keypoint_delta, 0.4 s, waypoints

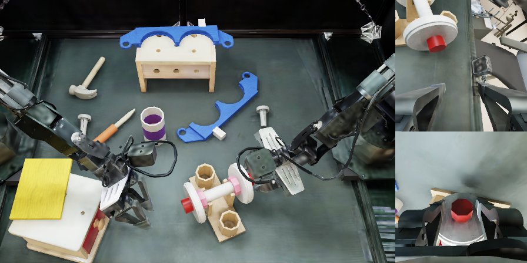R 137 788 392, -54 84 -2, 40 24 -88, 41. L -88 762 292, 63 67 -38, -2 -48 -88, 47. Camera 857, 2 84 55, 100 -2 0

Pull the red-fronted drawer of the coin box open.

R520495516498499502502501494 L506486514446517473458523479
